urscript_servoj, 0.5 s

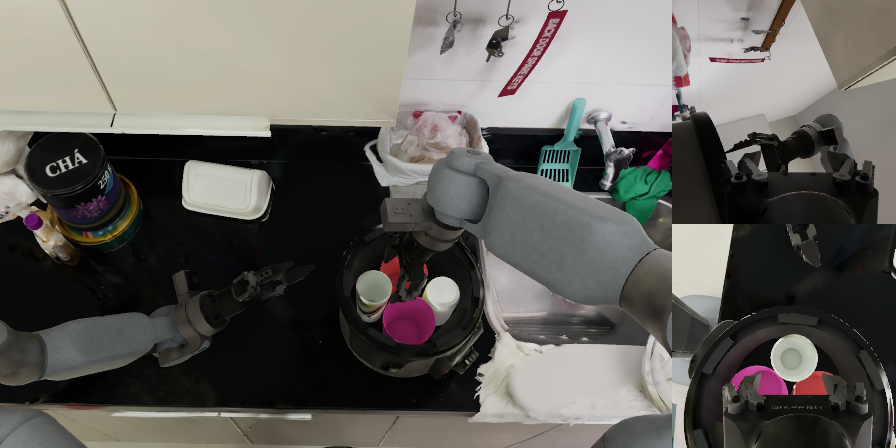R joints -101 -69 64 101 78 -20 -55, 418 -76 423, -4 24 -97, 99 14 0, 74. L joints 160 29 -73 -102 -147 1 79, 415 76 477, 29 -82 50, -36 39 85, 80. Camera 29 10 1308, 49 1 -87, 5 -100 2
servoj([-1.7650, -1.2072, 1.1239, 1.7634, 1.3576, -0.3450, -0.9623]) # right
rq_move(68) # right
servoj([2.7963, 0.5071, -1.2679, -1.7880, -2.5615, 0.0113, 1.3778]) # left
rq_move(55) # left

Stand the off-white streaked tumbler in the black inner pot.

servoj([-1.6948, -1.0847, 1.0172, 1.7710, 1.2493, -0.2633, -1.0559]) # right
rq_move(67) # right
rq_move(54) # left
